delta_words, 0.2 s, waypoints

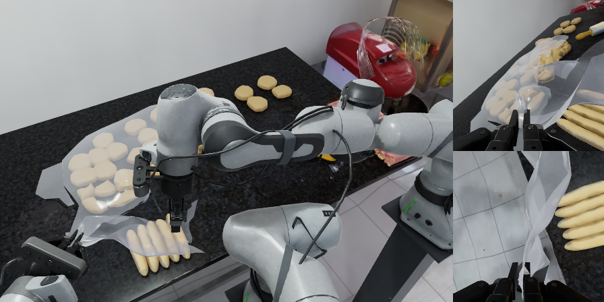R -122 780 510, -9 97 -24, -14 23 96, 10. L -353 784 480, 11 37 92, 87 42 -27, 9. Camera 1057, 0 72 70, 100 0 0

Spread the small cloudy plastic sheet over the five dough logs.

R right 0 tipaway 0 close 10 L right 0 tipaway 0 close 9
